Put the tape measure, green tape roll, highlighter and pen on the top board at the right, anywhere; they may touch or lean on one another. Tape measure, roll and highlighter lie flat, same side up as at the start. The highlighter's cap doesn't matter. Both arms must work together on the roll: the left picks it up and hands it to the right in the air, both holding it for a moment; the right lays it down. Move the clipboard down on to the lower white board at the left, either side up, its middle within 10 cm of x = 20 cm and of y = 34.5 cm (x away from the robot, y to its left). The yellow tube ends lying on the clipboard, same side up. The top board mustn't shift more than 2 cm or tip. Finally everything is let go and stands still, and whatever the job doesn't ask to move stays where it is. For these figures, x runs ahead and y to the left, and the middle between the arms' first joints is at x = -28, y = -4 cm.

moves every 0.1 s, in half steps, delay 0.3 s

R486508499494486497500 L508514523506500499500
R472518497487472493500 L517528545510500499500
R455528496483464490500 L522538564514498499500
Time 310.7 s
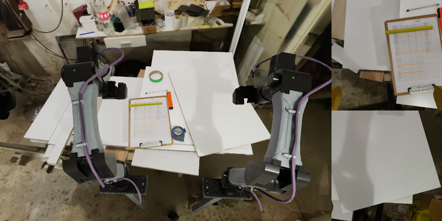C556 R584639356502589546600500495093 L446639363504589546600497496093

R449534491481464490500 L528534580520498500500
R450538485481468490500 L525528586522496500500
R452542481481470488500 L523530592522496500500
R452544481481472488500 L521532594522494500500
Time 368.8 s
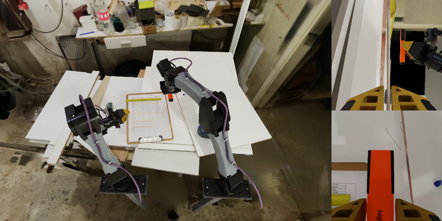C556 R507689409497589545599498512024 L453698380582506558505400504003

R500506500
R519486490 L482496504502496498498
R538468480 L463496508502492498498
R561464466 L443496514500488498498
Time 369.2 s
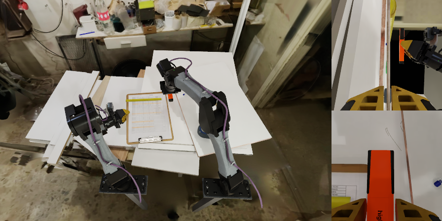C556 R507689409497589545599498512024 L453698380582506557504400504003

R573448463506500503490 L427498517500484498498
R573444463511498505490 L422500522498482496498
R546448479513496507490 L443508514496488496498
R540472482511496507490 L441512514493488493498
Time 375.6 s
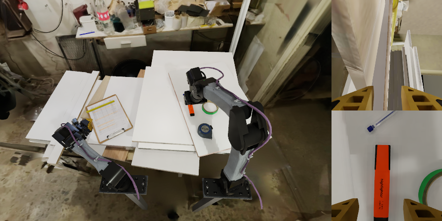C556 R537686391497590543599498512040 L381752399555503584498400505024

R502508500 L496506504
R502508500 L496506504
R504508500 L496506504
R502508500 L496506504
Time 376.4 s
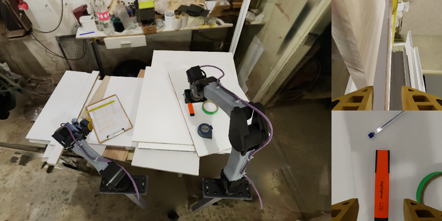C556 R537684392498589545599497511040 L381752399554504584500400504025

R500506500
R500504502
hold
hold
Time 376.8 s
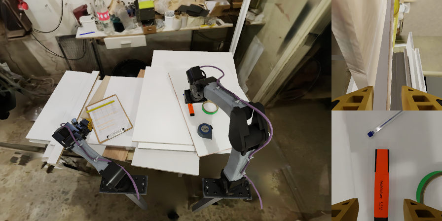C556 R537685392498589545599497511040 L380753399553505585501400505025

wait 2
L489500489500496500500
L474500480500494500500
L461498472500490500500
L450496465502488500500
L452496467502488500500
L465496475502492502500
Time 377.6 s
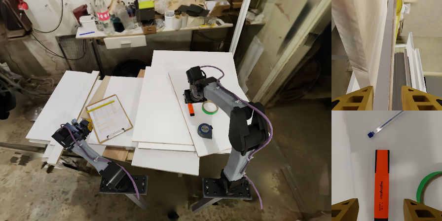C556 R537685392498589545599497511040 L379753398552505585500400505025

L476498482502494502500
L482500486
L482500486500496500500
L482500484
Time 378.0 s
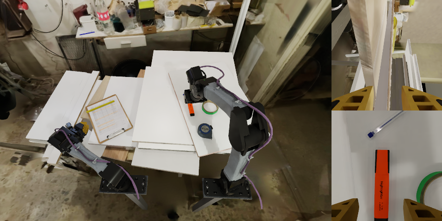C556 R537685392498589545599497511040 L372753393546504588500400505025

L480500484500494500500
L480498484
L483496488
L487496491
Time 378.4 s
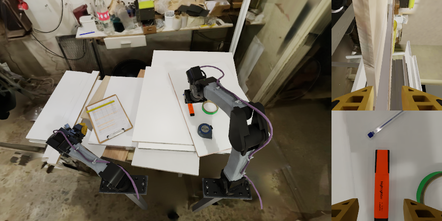C556 R537685392498589545599497511040 L371753391545504589500400505025

L491496495
L494496497
L492494497
L492494499
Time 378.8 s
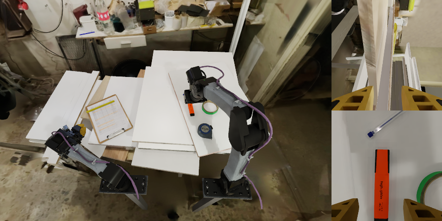C556 R537685392498589545599497511040 L369753390543505590499400505025

L492492499
L492492501
L494492501
L494492503
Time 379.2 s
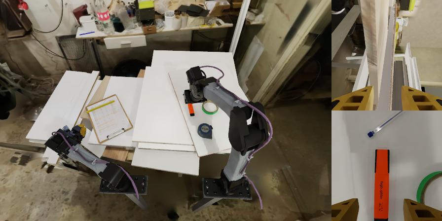C556 R537685392498589545599497511040 L369754389543505590499400506025

L498494500
L498494500
L500496500
L500496500
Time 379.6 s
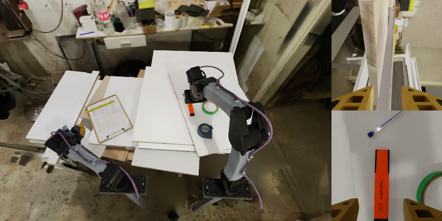C556 R537685392498589545599497511040 L368753389543505590500400505025

L500496500
L500496500
L500496500
L500496500
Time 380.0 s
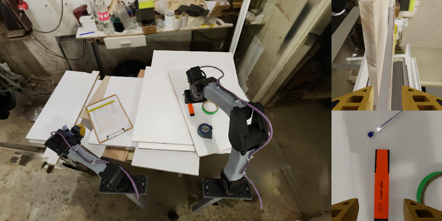C556 R537685392498589545599497511040 L368754389543505590500400506025

L500496500
L500496500
L500496500
hold
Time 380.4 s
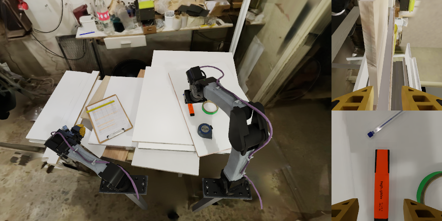C556 R537685392498589545599497511040 L368753389543505590500400505025

hold
hold
hold
hold
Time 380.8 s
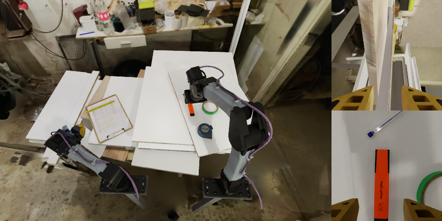C556 R537685392498589545599497511040 L368753389543504590500400505025

hold
hold
hold
hold
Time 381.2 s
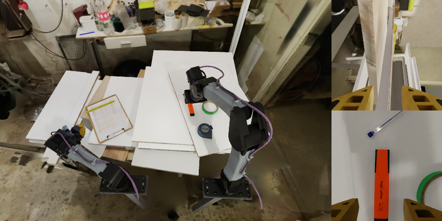C556 R537685392498589545599497511040 L368753389543504590499400505025

done
